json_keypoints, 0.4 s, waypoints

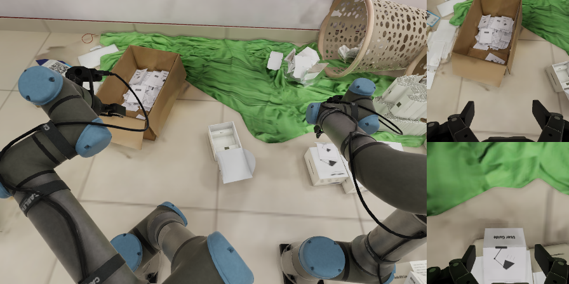R 501 -474 116, 0 0 -100, -3 -100 0, 88. L 378 362 424, 47 -1 -88, 1 -100 2, 88. Camera -105 25 1048, 53 1 -85, 1 -100 0
{"right": {"points": [500.5, -474.0, 236.1, 502.2, -420.3, 116.2, 499.2, -527.8, 116.1]}, "left": {"points": [321.4, 363.6, 530.0, 378.5, 308.7, 425.1, 377.5, 416.2, 423.3]}}

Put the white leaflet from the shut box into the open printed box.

{"right": {"points": [499.7, -475.0, 180.2, 501.9, -421.3, 60.2, 497.8, -528.6, 60.2]}}
